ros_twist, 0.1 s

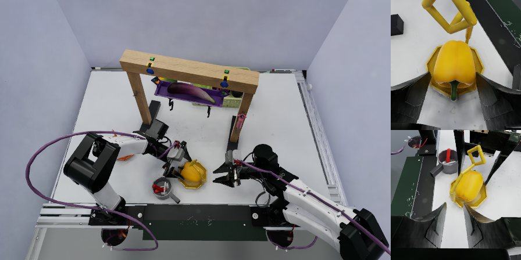R 120 -64 117, 3 97 -25, 100 -3 -2, 31. L 174 46 52, -35 -87 -35, -93 38 -1, 80. Camera -172 21 944, 51 -1 -86, 0 -100 1

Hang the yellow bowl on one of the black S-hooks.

right_twist: {linear: {x: 0.000, y: 0.000, z: 0.000}, angular: {x: 0.00, y: 0.00, z: 0.00}}
right_gripper: {position: 0.030}
left_twist: {linear: {x: 0.017, y: 0.034, z: 0.007}, angular: {x: -0.01, y: -0.02, z: 0.01}}
left_gripper: {position: 0.079}
